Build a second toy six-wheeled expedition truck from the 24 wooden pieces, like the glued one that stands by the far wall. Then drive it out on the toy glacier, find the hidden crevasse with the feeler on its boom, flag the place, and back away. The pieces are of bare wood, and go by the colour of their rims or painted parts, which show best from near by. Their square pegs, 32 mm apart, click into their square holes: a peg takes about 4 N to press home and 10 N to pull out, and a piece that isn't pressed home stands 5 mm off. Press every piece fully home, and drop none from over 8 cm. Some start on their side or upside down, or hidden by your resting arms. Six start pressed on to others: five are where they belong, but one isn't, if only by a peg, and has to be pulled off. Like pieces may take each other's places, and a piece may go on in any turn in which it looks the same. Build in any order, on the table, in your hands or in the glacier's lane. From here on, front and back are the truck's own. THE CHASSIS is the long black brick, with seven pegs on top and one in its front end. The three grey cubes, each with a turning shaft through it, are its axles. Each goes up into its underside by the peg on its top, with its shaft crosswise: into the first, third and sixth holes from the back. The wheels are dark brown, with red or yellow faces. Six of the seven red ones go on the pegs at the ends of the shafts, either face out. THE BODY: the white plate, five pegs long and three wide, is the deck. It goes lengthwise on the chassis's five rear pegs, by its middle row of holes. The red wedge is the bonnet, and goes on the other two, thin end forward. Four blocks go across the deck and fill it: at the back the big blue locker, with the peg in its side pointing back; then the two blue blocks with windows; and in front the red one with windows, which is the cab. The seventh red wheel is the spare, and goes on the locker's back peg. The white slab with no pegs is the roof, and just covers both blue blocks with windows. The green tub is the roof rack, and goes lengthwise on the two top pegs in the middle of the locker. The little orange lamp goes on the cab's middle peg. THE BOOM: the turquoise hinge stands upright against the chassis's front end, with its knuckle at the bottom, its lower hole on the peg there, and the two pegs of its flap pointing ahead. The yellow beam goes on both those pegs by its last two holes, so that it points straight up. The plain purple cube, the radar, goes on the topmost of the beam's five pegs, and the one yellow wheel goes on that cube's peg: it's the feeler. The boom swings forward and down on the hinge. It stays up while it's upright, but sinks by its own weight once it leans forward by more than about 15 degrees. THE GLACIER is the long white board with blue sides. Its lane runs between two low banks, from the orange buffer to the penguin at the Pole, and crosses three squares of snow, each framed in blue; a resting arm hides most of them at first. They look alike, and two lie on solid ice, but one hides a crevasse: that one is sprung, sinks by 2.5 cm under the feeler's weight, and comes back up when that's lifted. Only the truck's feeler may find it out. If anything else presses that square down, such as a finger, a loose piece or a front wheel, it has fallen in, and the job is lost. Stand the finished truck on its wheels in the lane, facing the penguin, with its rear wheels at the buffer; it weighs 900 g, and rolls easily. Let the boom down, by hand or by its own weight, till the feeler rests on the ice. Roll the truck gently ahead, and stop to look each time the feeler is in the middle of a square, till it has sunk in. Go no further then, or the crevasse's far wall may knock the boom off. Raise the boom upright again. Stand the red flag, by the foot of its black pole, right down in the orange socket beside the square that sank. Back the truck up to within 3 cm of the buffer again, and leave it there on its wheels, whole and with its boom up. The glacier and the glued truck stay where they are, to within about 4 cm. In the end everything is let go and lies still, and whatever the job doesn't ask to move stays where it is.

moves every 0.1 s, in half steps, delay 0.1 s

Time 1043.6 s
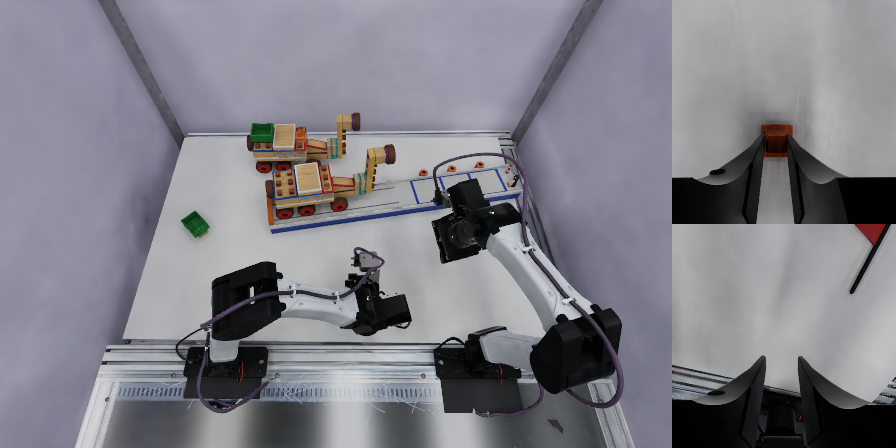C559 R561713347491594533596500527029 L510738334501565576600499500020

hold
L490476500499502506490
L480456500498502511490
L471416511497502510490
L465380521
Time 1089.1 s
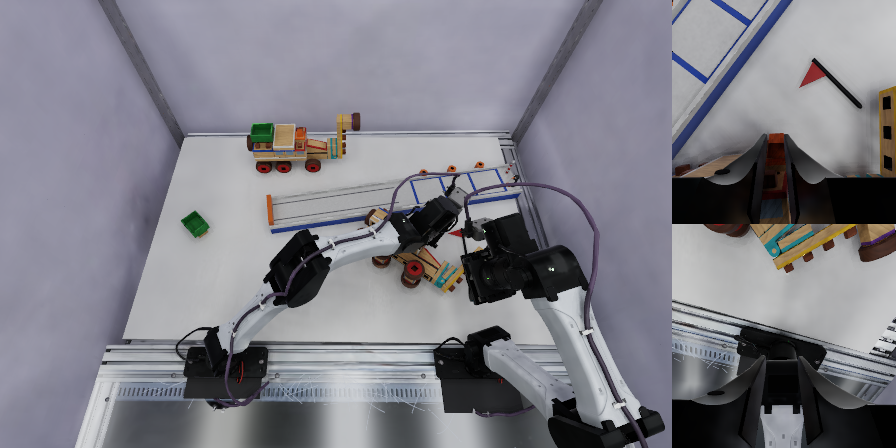C559 R569698317492593535596499527029 L561725373551562560571508430016

L525616427466520505490
L525616427465520506490
L525616427466520505490
L525614427466520505490
L525614427466520505540
L525616427466520505540
L525614427466520505540
L512612446469516508509
L510612450469514508505
L507612452469514508500
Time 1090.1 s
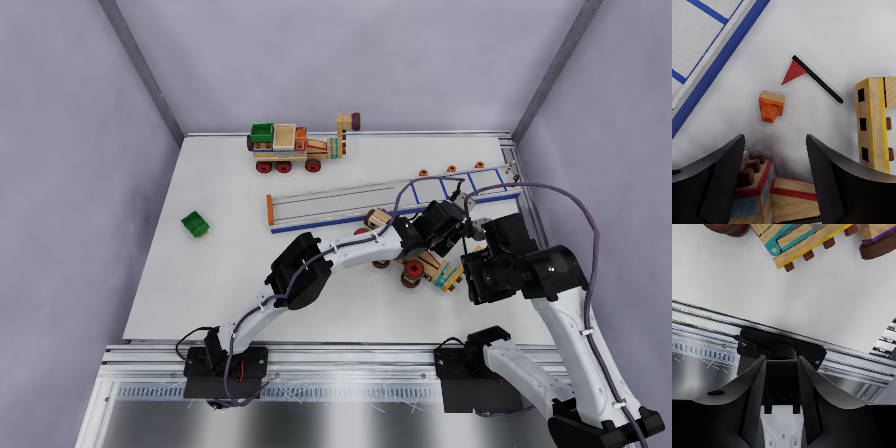C559 R569698317492593535596499527029 L564725369555562556568505427059

L508612454469514508500
L508612454472514509500
L503598463474510509500
L500586473479508508500
L496574478483506507500
L495562486486504508500
L490550493489500508500
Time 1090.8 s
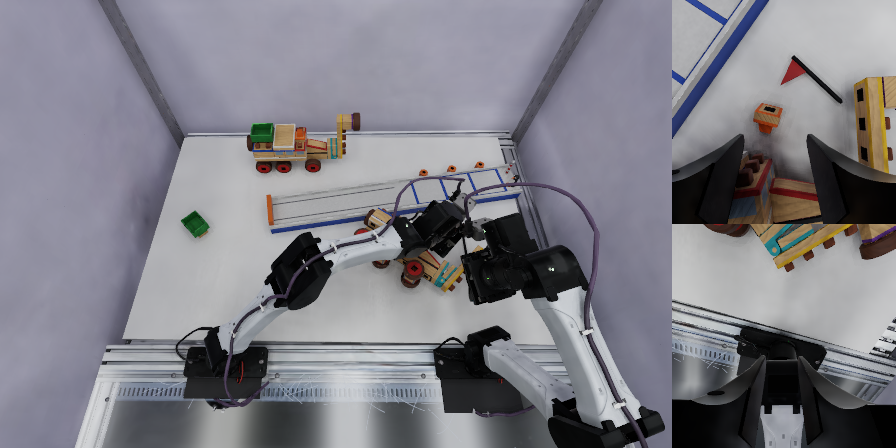C559 R569698317492593535596499527029 L564725369555562556568505427060

L489538498492498506500
L485526506495496506500
L484514512496496505500
L481504514498496504500
L482494516498496504500
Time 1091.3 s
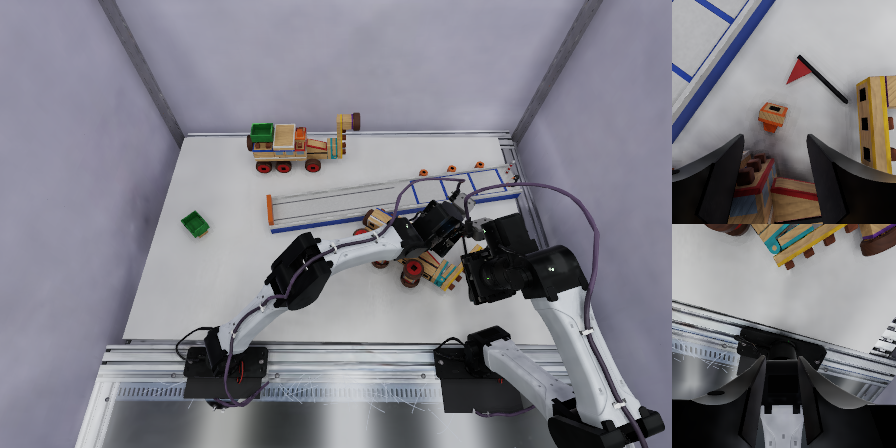C559 R569698317492593535596499527029 L563725370553562558570508429060

L488476514497498500500
L501456514498500494500
L505458514497500492500
L511462514497500490500
L518468514496502485500
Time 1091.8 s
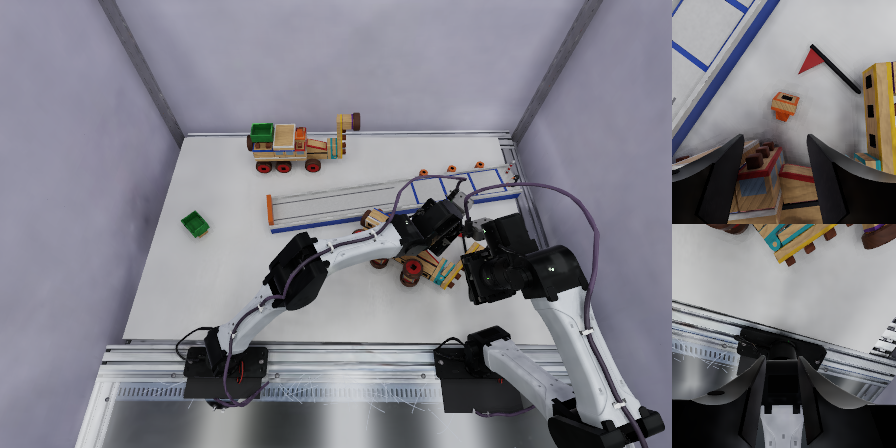C559 R569698317492593535596499527029 L559723370547565559570513430060

L521470515498502484500
L522470516497502482500
L522470516499502481500
L524472515499502481500
L523478511498502484500
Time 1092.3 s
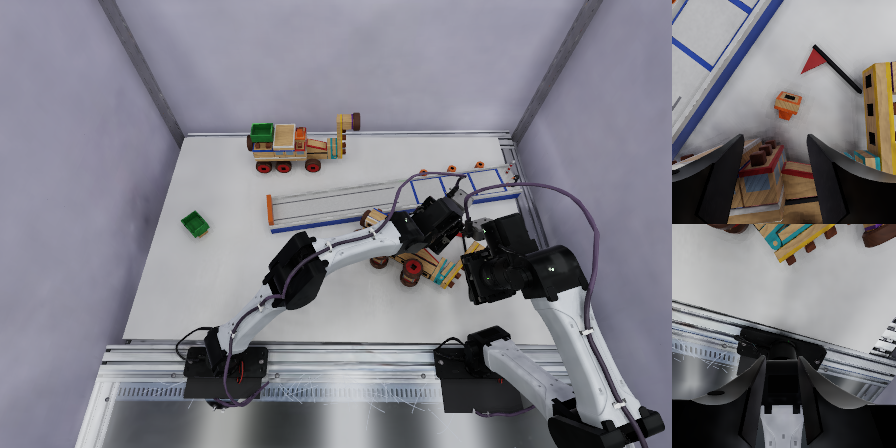C559 R569698317492593535596499527029 L558722370547566559571512430060

L522480509499502486500
L521484505500502487500
L526494488500506490500
L533498471500508493500
L529502471498508494500
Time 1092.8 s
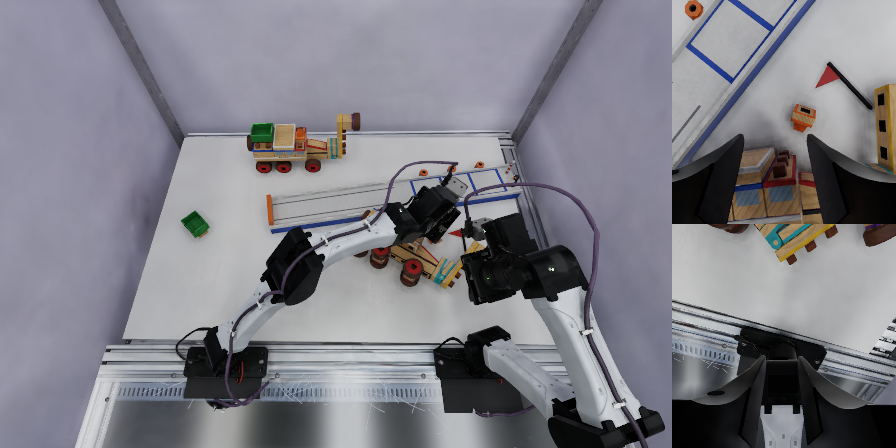C559 R569698317492593535596499527029 L557719376548563561573510433060

L521506472498508497500
L513506483
L502508496
L492510503
L492510506
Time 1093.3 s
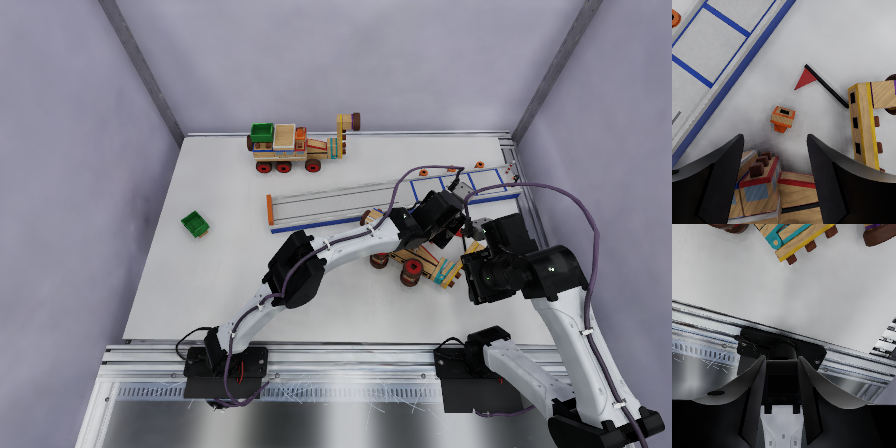C559 R569698317492593535596499527029 L562718372553561559570507429060

L492510503
L494510502
L494510499
L494510499
L496510501
L496506501
L498504501
L498504501
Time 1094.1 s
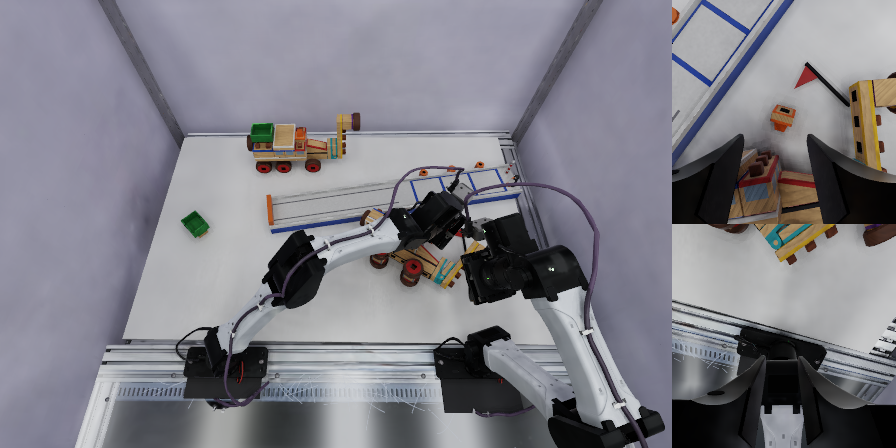C559 R569697317492593535596499527029 L561719372553562558570507429060

L471502501492488503500
L445500503485476504500
L403488507478460504500
L367462512474446505500
R497496520500518503500 L336440517474436505500
R495494536499536506500 L307442526474428509500
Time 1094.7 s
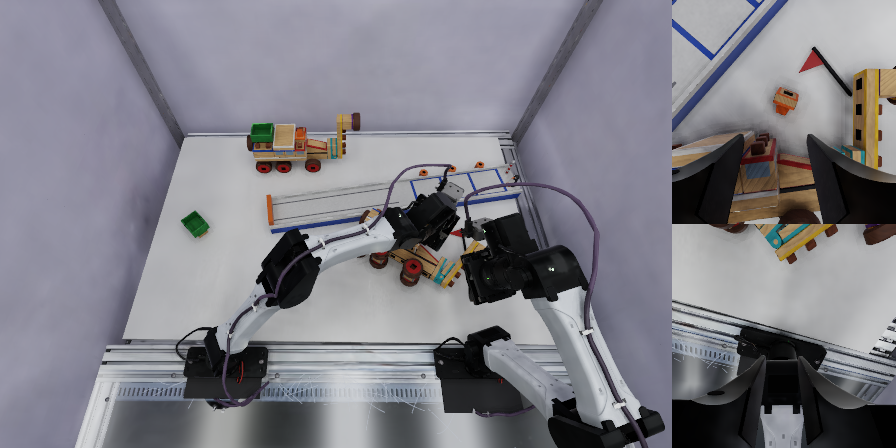C559 R569698317492593535596499526029 L554718369547567557578498438060

R488490568496558508500 L293456524475426513500
R489488593496572508500 L309462504477430509500
R491494612498582507520 L326462480479434508500
R492500620501584504520 L331462471480436507500
R493512622502584503514 L333464462483436507500
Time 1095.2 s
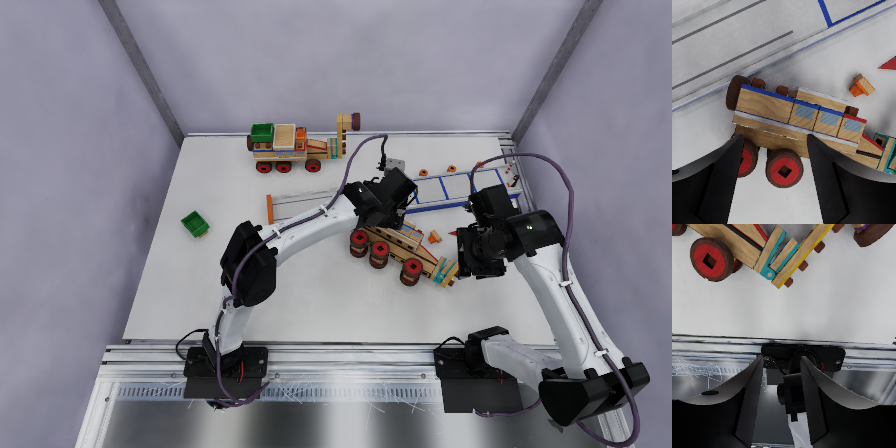C559 R566698331499596528600503495042 L522709374521577561597494475060

R496514622506584501500 L325466463485434506500
R500524624506584501500 L322472458487434510500
R503534625506584498500 L323474452487434510500
R507546624509580498500 L326476447491434512500
R510554622510578497500 L327480441491436512500
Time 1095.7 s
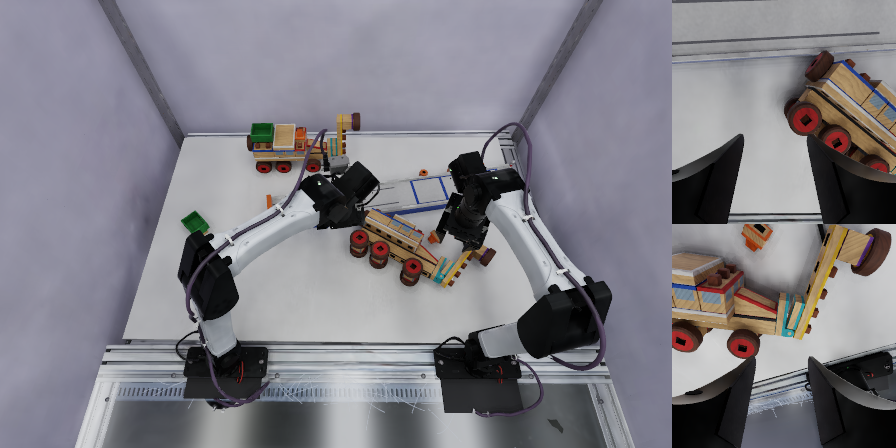C559 R563704353510597522587502452049 L494702368499582558599492512060

R512566618512576496500 L334484437494438515500
R515572618512574493500 L340486435494442515500
R517584604512564493500 L368490446496454515500
R518592591511558492500 L395494456496466515500
R520582555507540492500 L429500471498480514500
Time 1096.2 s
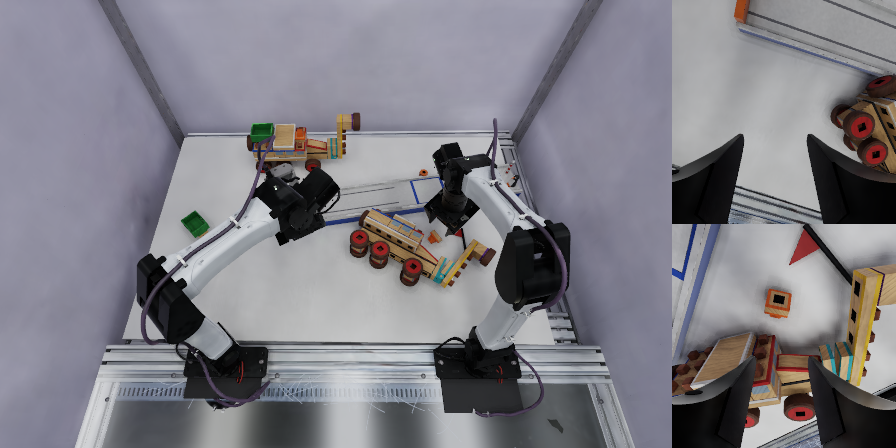C559 R563720373519597517562502422049 L469697358481583553590493543060

R520574520498526491500 L451504481495488514500
R520546500498516491500 L464506489495492514500
R520530487496510491500 L470504493495494514500
R521518485496508491500 L471504491495496514500
R521514485496506491500 L473502490496496515500
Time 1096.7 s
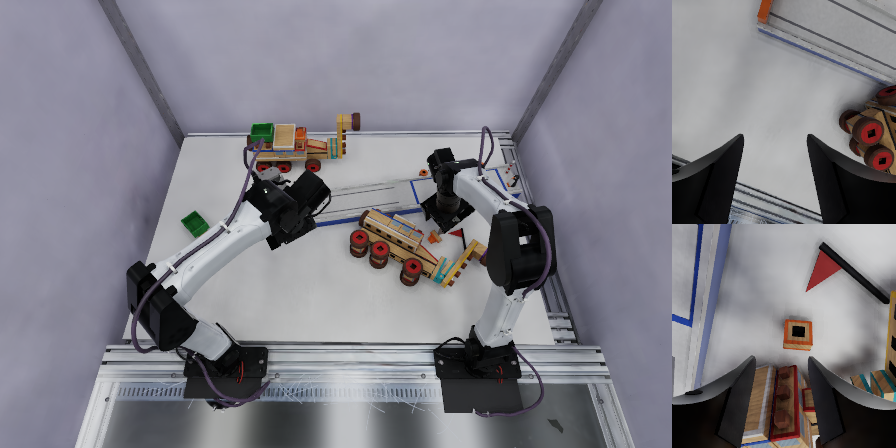C559 R563730379521596517553504415049 L465697357478583551587493548060

R520514480493506490500 L475502493497496512500
R522514479493506490500 L482502496499498508500
R519512479491504492500 L492502499
R515508484494504495500
R509504488495502496500
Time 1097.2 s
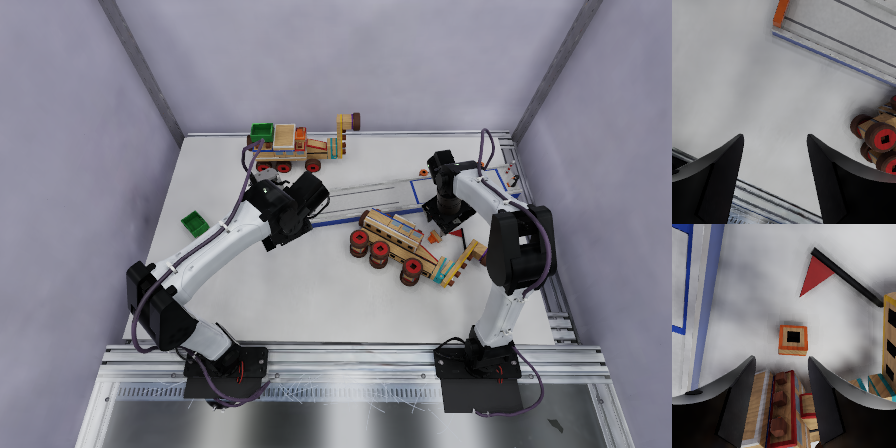C559 R565731378524596516551502414049 L462697356473582550587498550060

R503504490
R500502493
R499502496
hold
hold
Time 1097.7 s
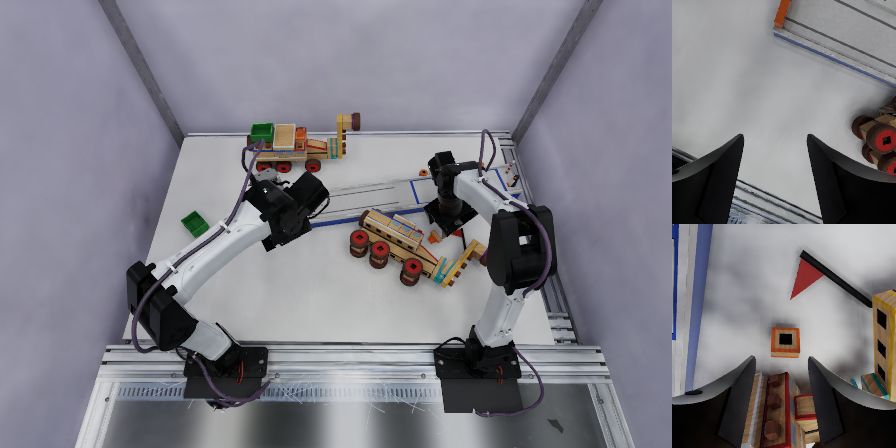C559 R566732377526595514550499413049 L462697355473582550587499550060

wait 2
R498514497
R500528493501502502500
R499528496
R496526505
R495518516507502502500
R496520515507500502500
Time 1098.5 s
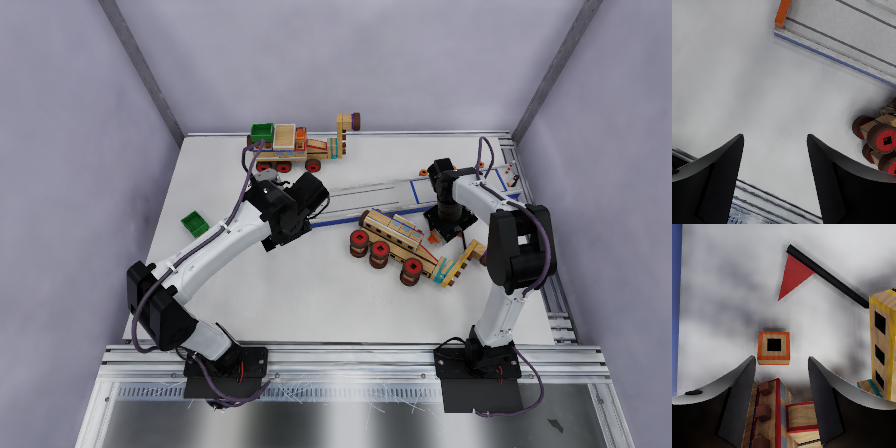C559 R566736374527596512550497413049 L462697355473582550587499550060

R495520514507500502500
R495516514507500502500
R495514516507500502500
R495516516507500502500
R495514514507500502500
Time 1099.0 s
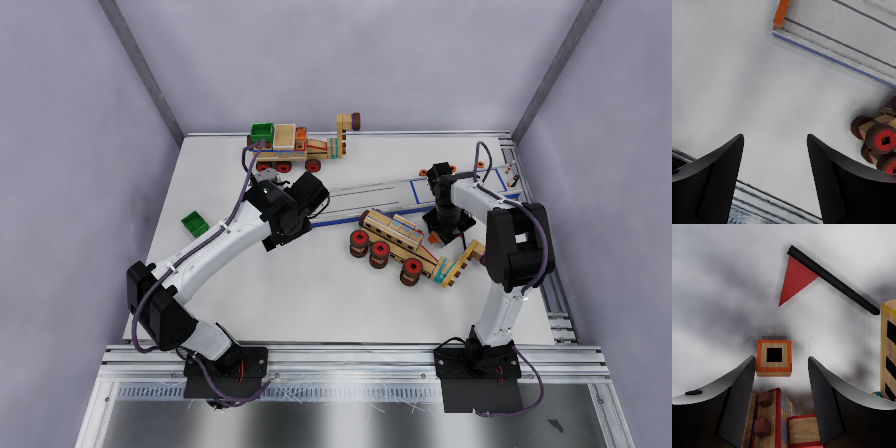C559 R566740374526596512550497413049 L462697356473582550587498550060

R494508512
R495502514507500502500
R494498515507500502491
R495498514506500501491
R496498511504500502493
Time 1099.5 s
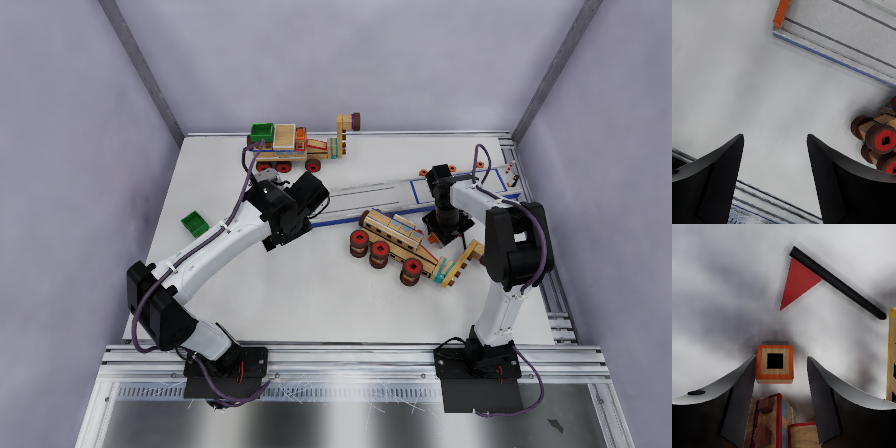C559 R566742375526596512550498413044 L462697356473582550587498550060

R496498511
R497498510
R496498508
R496496505503500500460
R496496505501500502460
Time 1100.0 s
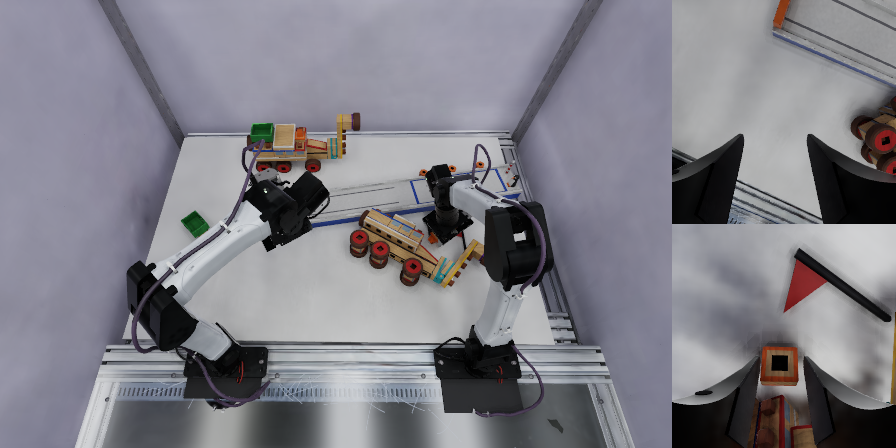C559 R566742375526596513549498413036 L462697356473582550587498550060

R498496504501500502470
R500496503501500502470
R498496504501500502470
R497496502
R497496502
R498496504
R498496504
R498496504
R497496502
R497496502
R498498501
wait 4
R498480487493496500490
R493460473487492502490
R469436465481476511490
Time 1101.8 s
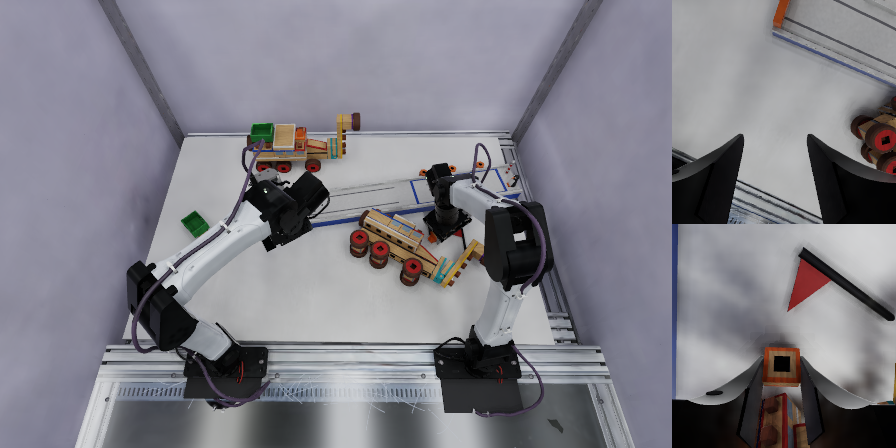C559 R565741376525596513549499413031 L462697356473582550587498550060

R448422456475462521490
R423416450475444531490
R406416443477434537490
R398424433478428541490
R399430428478426544490
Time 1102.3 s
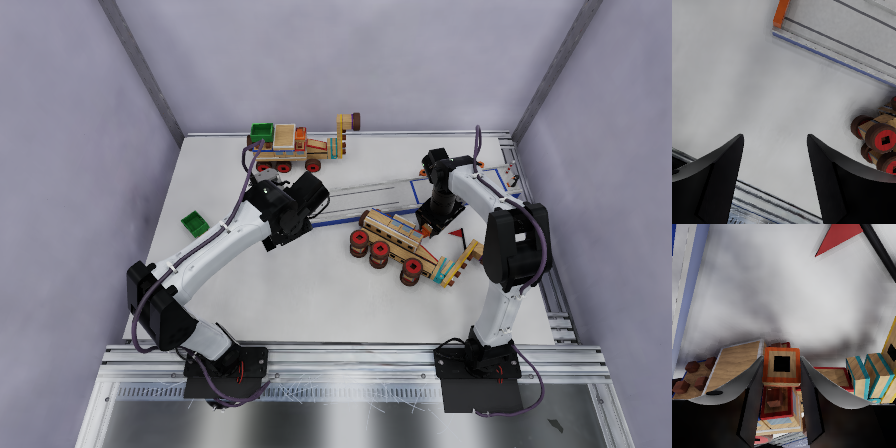C559 R555729374510599508567499426031 L462697356473582550587498550060

R396430427480426547490
R392424428482424550490
R392426431485428551490
R394428431485432554490
R413442440486446545490
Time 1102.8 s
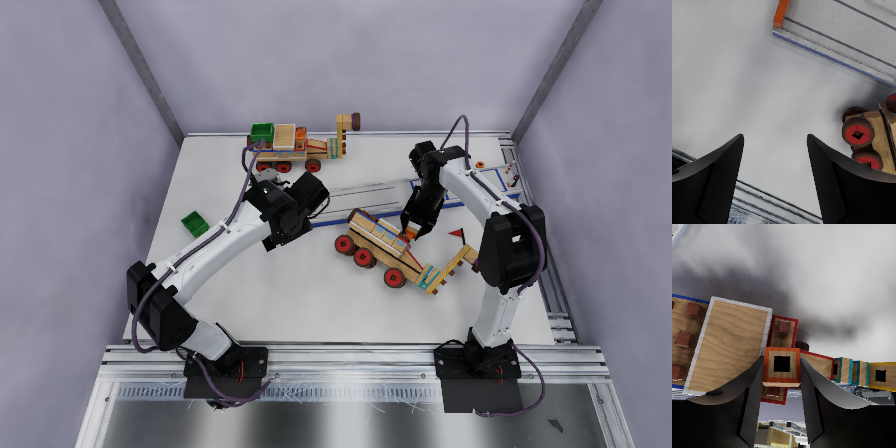C559 R541719367489599501590510457031 L462697356473582550587498550060

R426452448486458538490
R445462459488474531490
R457468465489484526490
R465470469489488523490
R466470471489490523490
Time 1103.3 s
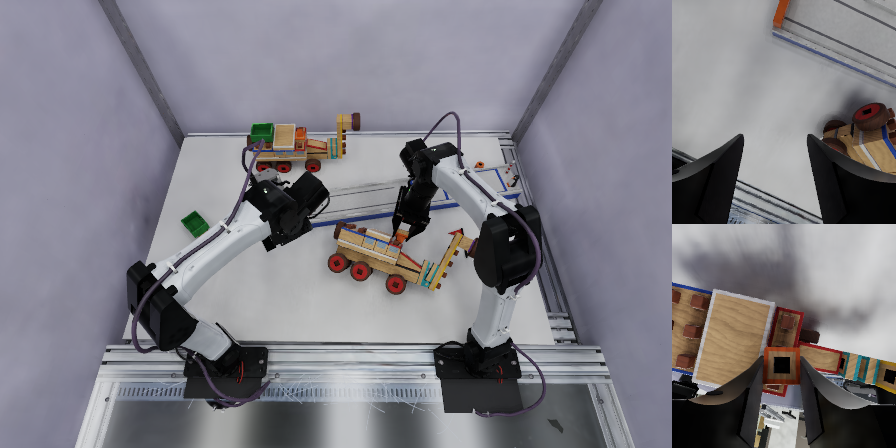C559 R534716364480598496595518473031 L462697356473582550587498550060

R466472471489492523490
R466472471488492521490
R467472472490494520490 L510498497499524506500
R469476475491494519490 L524496495499546508500
R474480482493498518490 L539496489502576513500
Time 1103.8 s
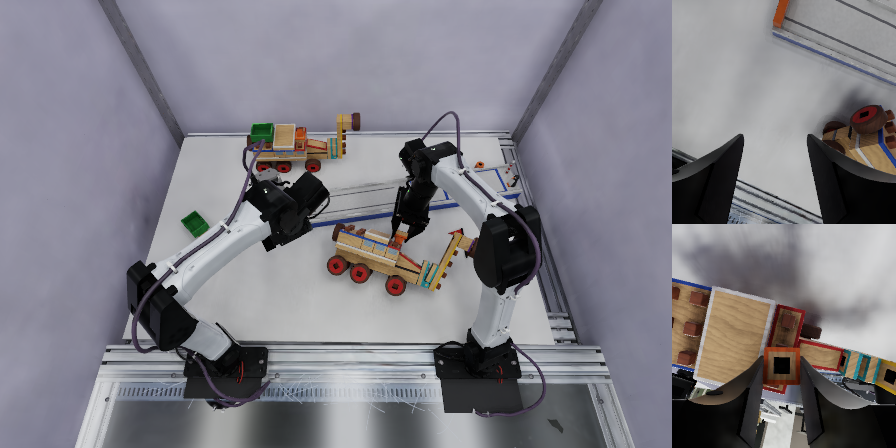C559 R533715362478597494595520476031 L462698355473582550588500547060

R482484489495500514490 L554490485505598514500
R485488494498502511490 L565488487514610515500
L574488495518614514500
R512510499501502494490 L581494505525614517469
R516516501500502490490 L587496513529612519469
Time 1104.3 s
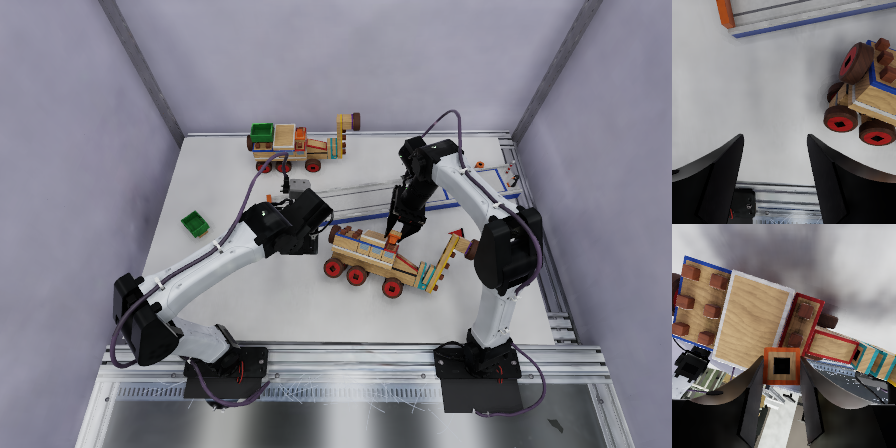C559 R528710360467594491592530476030 L470700350497580559599510493056

R516520501499502488490 L593496518536610518478
R516520501499502488490 L600490521542608516500
R514520499497502490490 L604486523549606516500
R513518498498502491490 L609480523555604514500
R512516493497500492490 L612476524561602512500
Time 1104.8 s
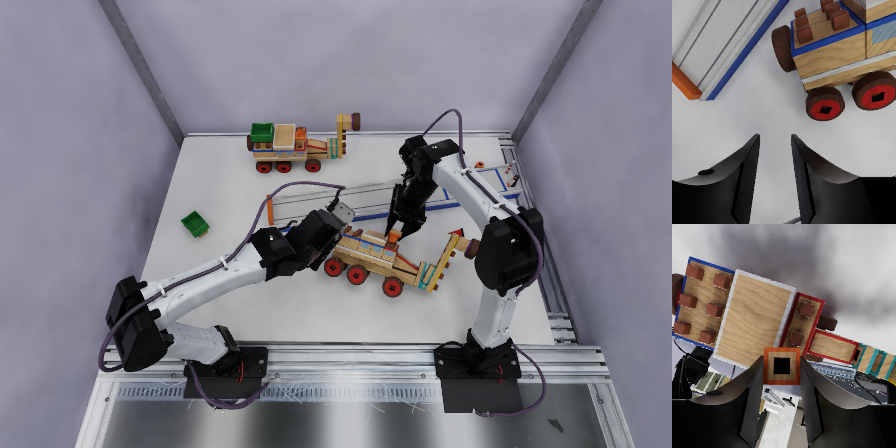C559 R528711361468595493593530476030 L482706350524574563572529437029

R510514490494500492490 L617470523564598510500
R509512488492500493490 L618462522570596508500
R506510488492500496490 L620456518576592506500
R502508489493500498490 L621454512581590505500
R497506500 L619456506586586506500
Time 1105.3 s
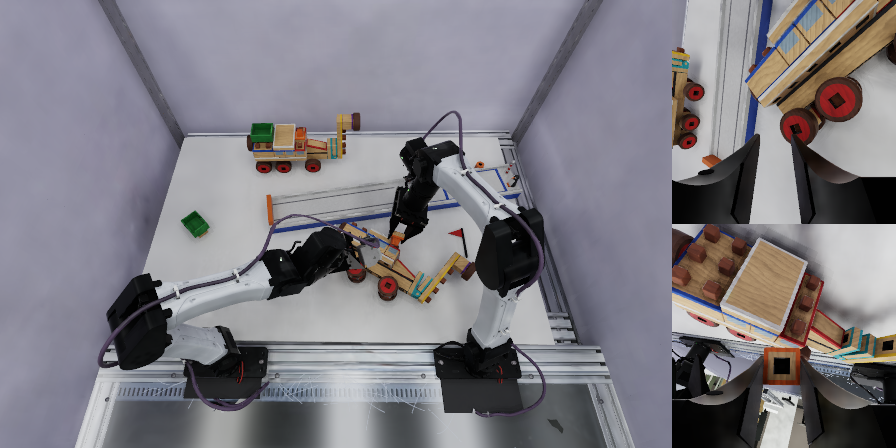C559 R530712359472595490594525475030 L497709351552560561524558423029

R496504511 L616450499591582505500
R496504515 L612442494596578501500
R496504515 L606432486602574497500
R496504515 L600426481605572494500
R498504514 L591434475602566494500
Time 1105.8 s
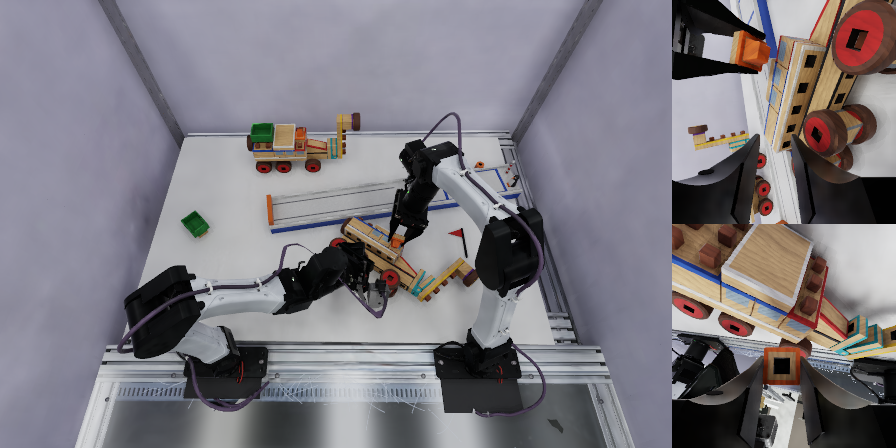C559 R530712358472595489594525475030 L512711350574542553484588455029

R498502511 L584438473598560492500
R500502507 L573460491573544491500
R501500504 L562482506547530493500
L544474509529518489500
L533460508519512486500
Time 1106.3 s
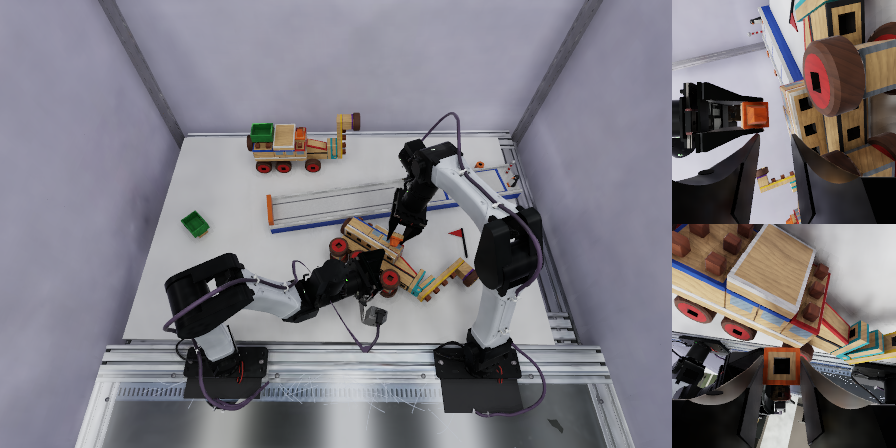C559 R530713359471595490593526475031 L522716347585530543468595497029

L526440508516506481500
L524438509512504479500
L522444509510504480500
L522446509509504481500
L519452509508504484500
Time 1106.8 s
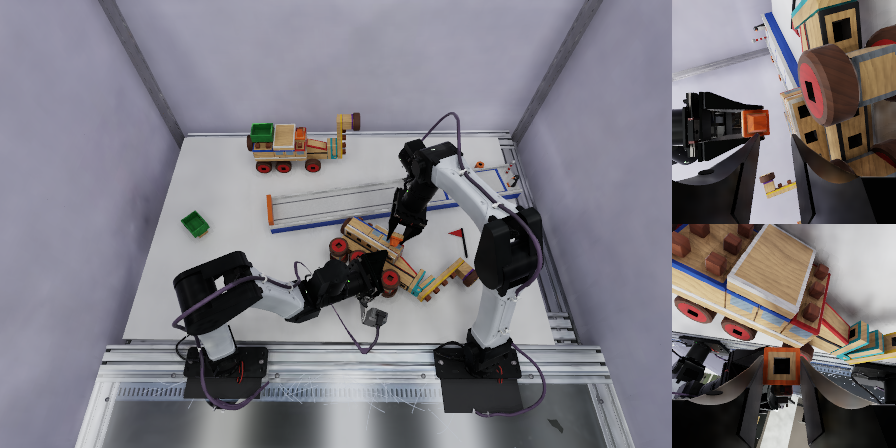C559 R530713359471595490593526475031 L524715347587527541470595502029

L512468506504502489500
L504488502
L500500500
L500506500
L498508501
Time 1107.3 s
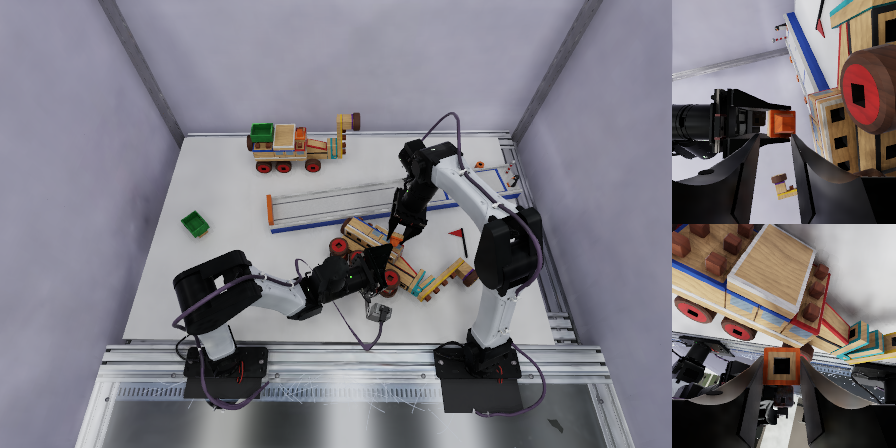C559 R530713359471595490593526475031 L526709348589520541476597505029

L498508501
L498508501
L498506501
L499506498
L499504498
L499504498
L499504498
L498504501
L499506498
L499504498
L500504500
L500504500
hold
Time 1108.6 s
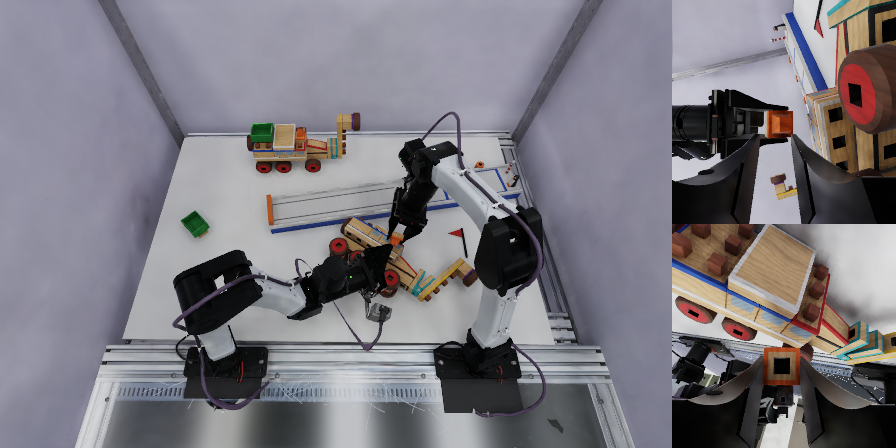C559 R530713360471595491593526475031 L526710349589520541476597505029

hold
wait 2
L500502500512502496500
L500504500522504493500
L500506500534506489500
L496500501542508486500
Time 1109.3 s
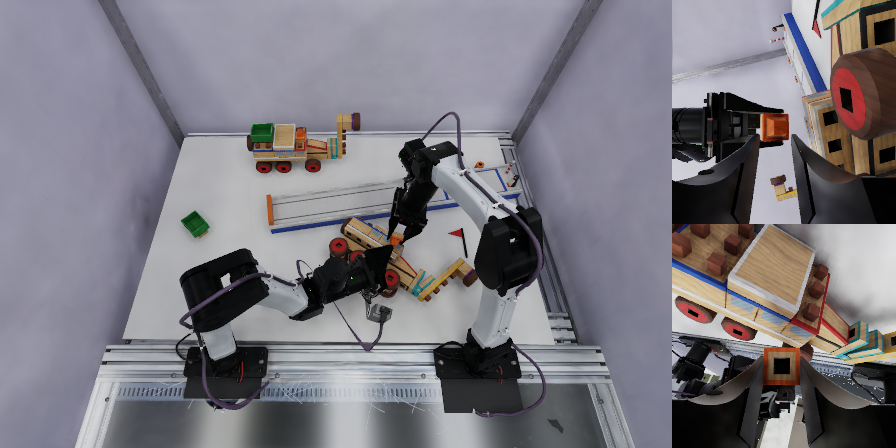C559 R530713360471595491593526475031 L527712349589519541475597508029

L492488499547510483500
L493474498547510480500
L492462493539508481500
L490466493526506485500
L488474494517504493500
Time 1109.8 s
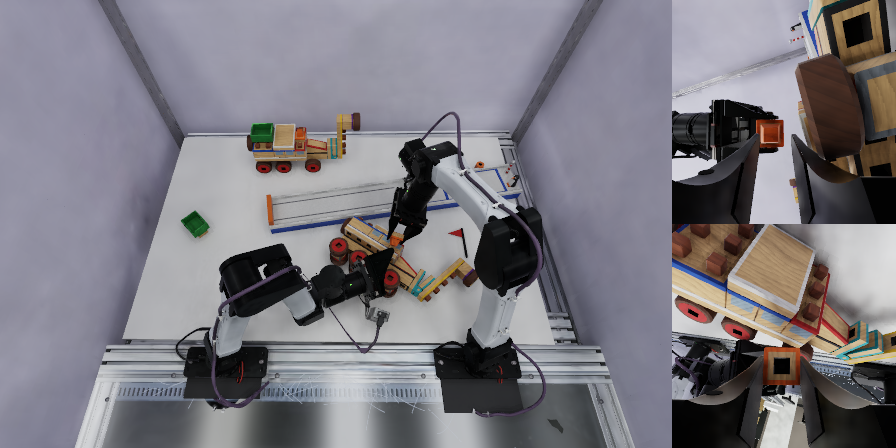C559 R530713360471595491593526475031 L528715350592506540482594527029

L488480494511502494500
L490490493509502498500
L490492493506502498500
L491494494506502498500
L496494498
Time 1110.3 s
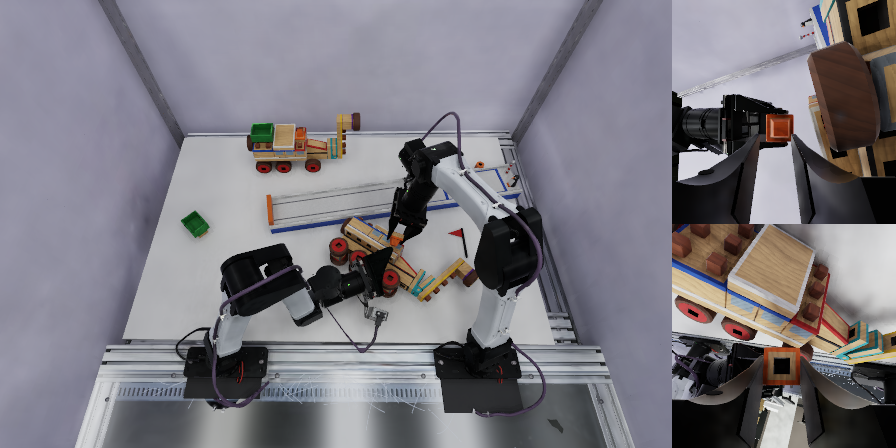C559 R530713360471595491593526475031 L527713349592502539484593532029

L497496500
hold
L500504500
L500506500
L500508500
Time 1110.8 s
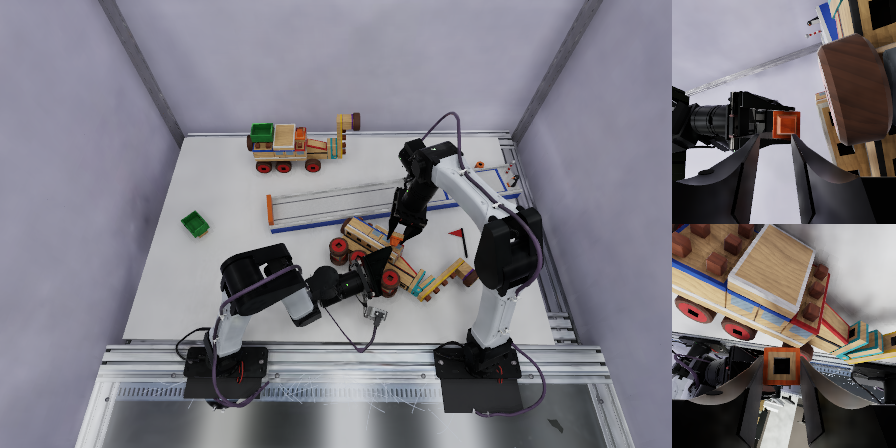C559 R530713360471595491593526475031 L527711349592500539486593534029

L500506500
L500506500
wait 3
L501504502509500498500
L502504503517500503500
L502502503517500503500
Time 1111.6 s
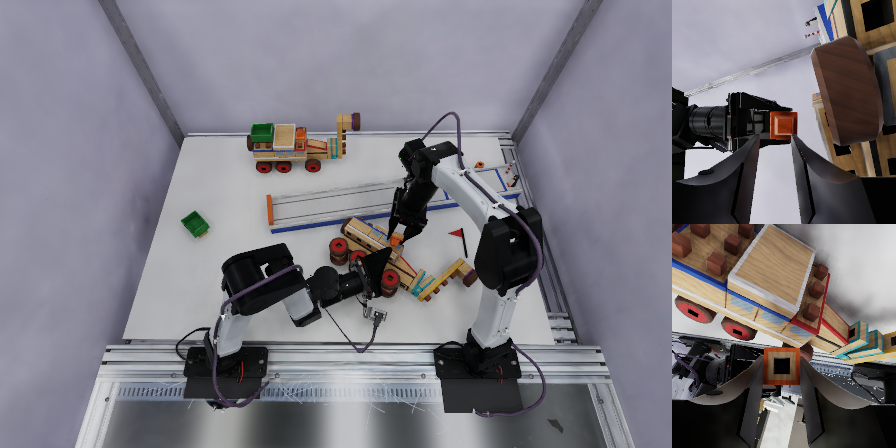C559 R530713360471595491593526475031 L527713349592501539485593534029

L502484503516500498500
L502480506509500496500
L502482506508500494500
L502482503506500495500
L502482503505500494500
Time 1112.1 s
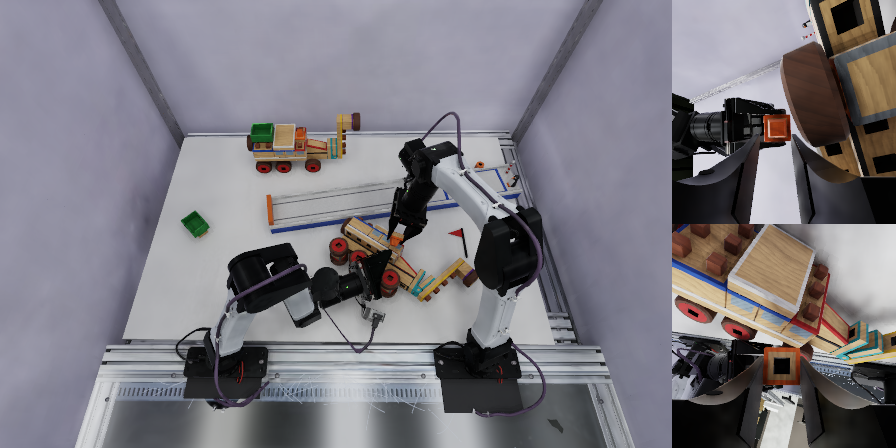C559 R530713360471595491593526475031 L527714349593502538482590539029

L502482503505500494500
L502482503505500494500
L502482503504500495500
L502482503502498493500
L501484502502500493500
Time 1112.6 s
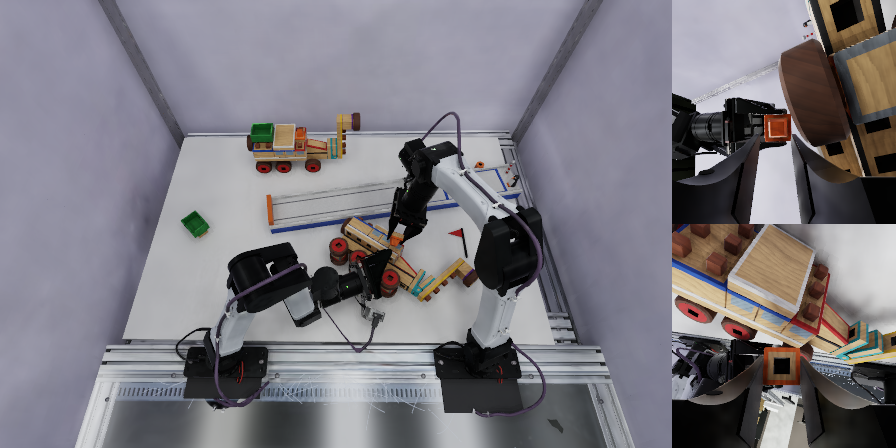C559 R530713360471595491593526475031 L527714349593502538482590540029

L502486499502500493500
L502488499
L500488497
L500490497
L499490498
L499490498
L499490498
L499490498
L499490498
L499490498
L499490498
L497490500
L497488500
L497490500
L499488498
R475492506493518510490 L499488498502500496471
R450486510486538518490 L499488498502500496471
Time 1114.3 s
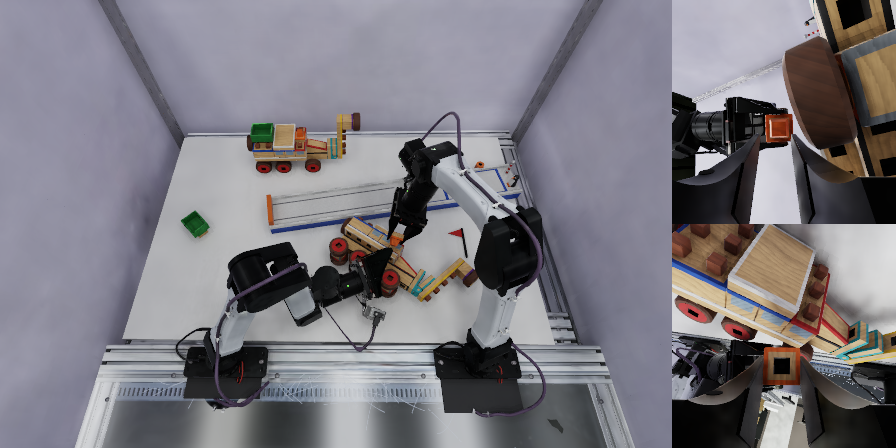C559 R530713360471595491593526475031 L527714350592501538483590540024

R419472515475558531490 L499488498502500496482
R397464522469572538490 L497488500
R385456523459576543490 L497488500
R378450520453576545490 L497490500
R386448517448570544490 L499490498
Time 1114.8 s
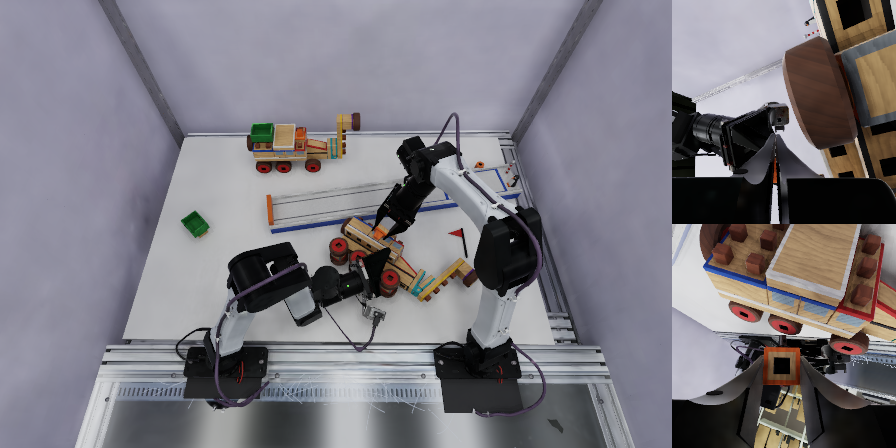C559 R518708362455589491575532442031 L527714350592501538483590540000

R395448516445564543490 L499490498
R418462511453548535490 L499490498
R438476504463532525490 L497490500
R459492498475516516490 L497490500
R474500495483508510490 L497490500
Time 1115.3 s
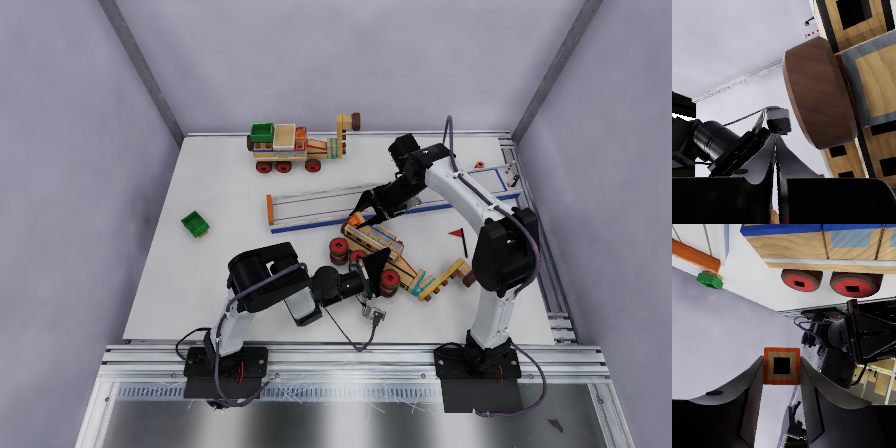C559 R504700365437577490546527416031 L527714350592501538483590540000

R482506496489504508490 L499488498
R485508496490502507490 L499490498
R485510494492500506490 L499490498
R487510492492498506490 L497490500
R490512493494498505490 L489482488502498499529
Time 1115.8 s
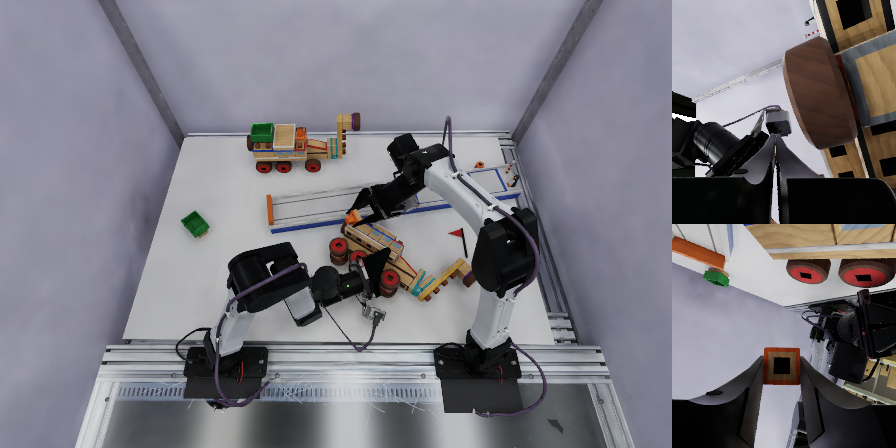C559 R503699365435575490543525413031 L527714350592501538483590540000

R492514493494498502490 L481474477500496500529
R496512495 L474464465500496503525
R499504498 L473456457497496502500
L479460455486494505500
L485482459471492511500
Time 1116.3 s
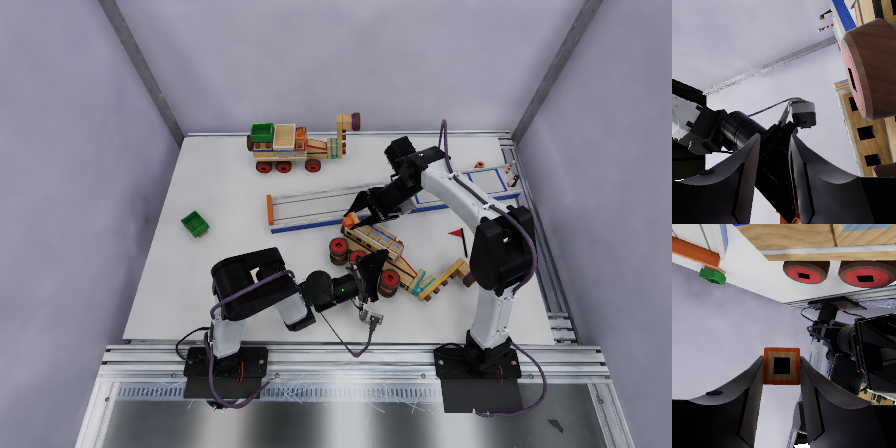C559 R501700364434574487543523413031 L523704344592494539488590542029

L496496471446492508500
L505518486422494508500
L510538510404494504500
L518540524392496498500
L516542535387498492500
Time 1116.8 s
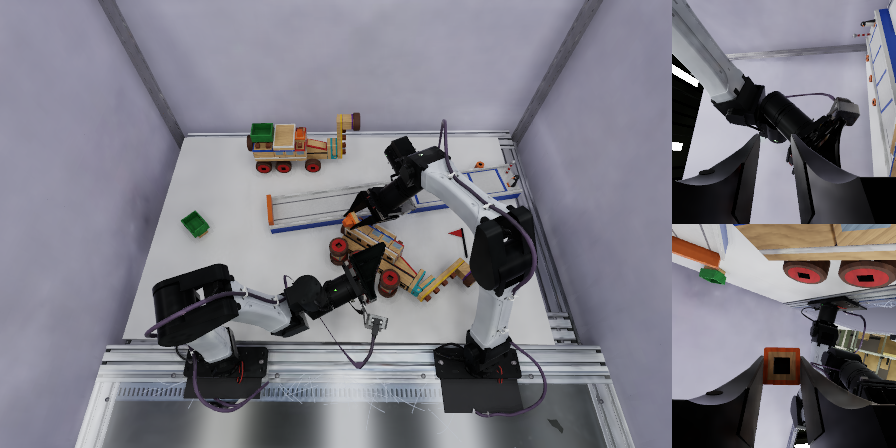C559 R501700364434574487543523413031 L521683338589482541512598518029

L512546536385500486500
L501554539384502484500
L497558542384500481500
L487560547385500478500
L485558544387502475500
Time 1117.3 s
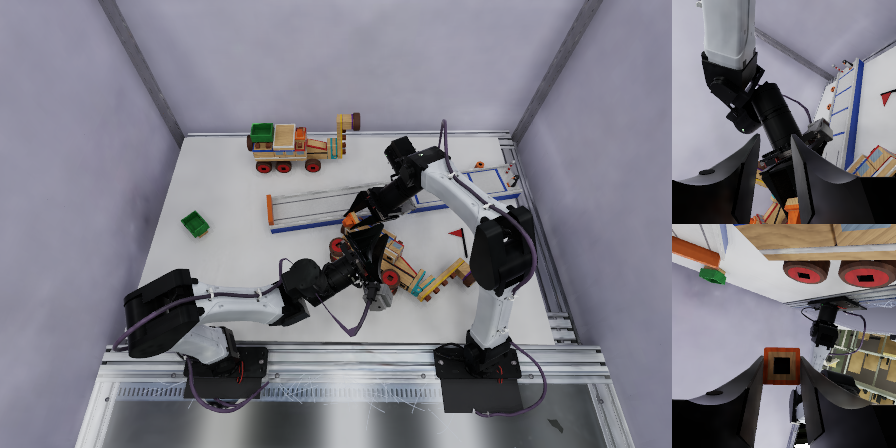C559 R501700364434574487543523413031 L520674343585479548541584464029

L481562541387504472500
L480562537389506471500
L477562529391510467500
L476562525391512464500
L471564521393514460500
